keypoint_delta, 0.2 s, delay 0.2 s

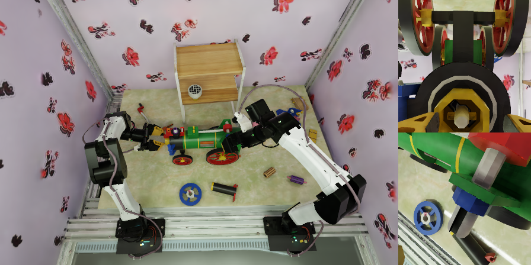R 122 730 394, -52 84 15, 78 40 48, 93. L -179 810 468, 89 44 7, -7 -2 100, 48. Camera 961, -2 85 53, 100 2 0

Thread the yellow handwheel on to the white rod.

R500500500 L514505496508494475502492512
